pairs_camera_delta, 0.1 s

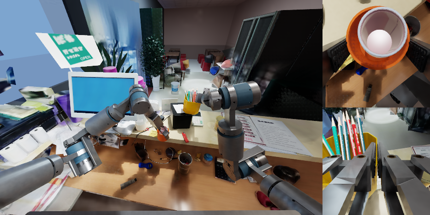R 236 -48 643, 26 -8 96, 95 22 -23, 2. L 12 164 669, 29 63 72, 66 42 -63, 69. Base. Camera 839, -1 -83 -56

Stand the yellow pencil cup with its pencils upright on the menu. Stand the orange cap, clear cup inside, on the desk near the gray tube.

R: position x=+8 y=-2 z=-3 rotation rx=+0.0 ry=+0.2 rz=+0.0 grip=-2 | L: position x=-2 y=+5 z=-8 grip=-15 | base forward=+0 left=+0 turn_left=+0.0
